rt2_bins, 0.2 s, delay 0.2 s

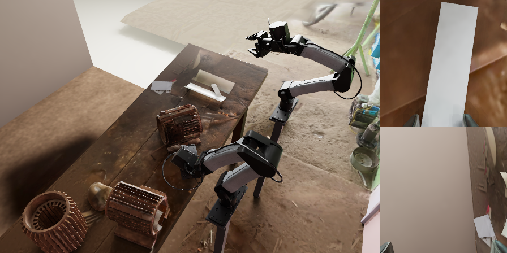R 256 -343 290, 91 -22 -36, -36 6 -93, 60. L 213 259 14, 44 -41 -80, -68 -73 0, 27. Camera -186 859 1093, 37 -56 -75, -84 -54 -1

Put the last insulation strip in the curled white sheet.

0 128 128 128 128 128 128 99 128 128 128 128 128 128 207
